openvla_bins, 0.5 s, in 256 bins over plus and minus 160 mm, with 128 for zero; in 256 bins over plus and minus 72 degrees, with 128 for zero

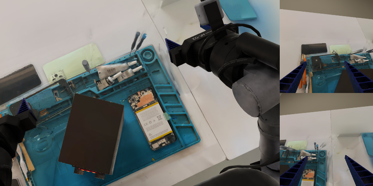R 101 -134 828, -44 -45 78, 87 -41 25, 91. L -286 34 786, -13 -58 80, 92 -36 -12, 91. Camera 993, 0 -24 -97

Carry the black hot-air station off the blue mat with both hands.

99 159 111 86 115 153 221 150 147 114 106 168 97 221
